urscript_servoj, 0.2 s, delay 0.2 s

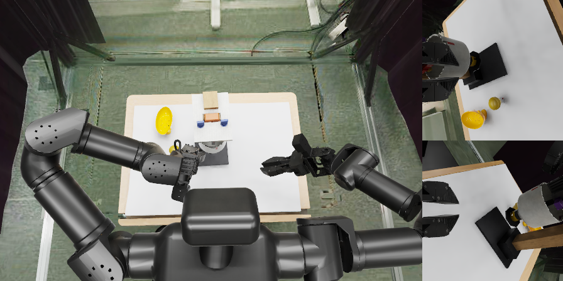R joints -9 -87 44 -118 -61 16 36, 309 -205 153, 6 74 -67, 85 -39 -34, 20. L joints -122 36 -129 -144 -33 9 -63, 341 57 266, 48 -16 -86, 32 95 0, 21. Camera 3 16 1334, 34 -1 -94, -2 -100 1
servoj([-0.1522, -1.5141, 0.7612, -2.0679, -1.0710, 0.2723, 0.6289]) # right
rq_move(208) # right
servoj([-2.1211, 0.6357, -2.2602, -2.5111, -0.5724, 0.1590, -1.0970]) # left
rq_move(206) # left

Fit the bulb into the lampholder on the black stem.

servoj([-2.2324, 0.8906, -2.4001, -2.3567, -0.8288, -0.3932, -0.6955]) # left
rq_move(204) # left
